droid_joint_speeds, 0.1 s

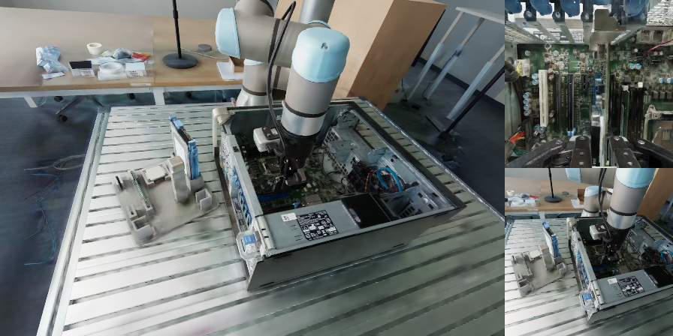R joints 62 -86 122 -124 -87 -117, 456 -72 100, -1 7 -100, -100 -1 1, 16. Camera 754 -300 504, -63 29 -72, 29 95 13

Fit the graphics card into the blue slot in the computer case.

[-0.03, 0.05, 0.04, -0.08, 0.00, -0.03, 1.00]
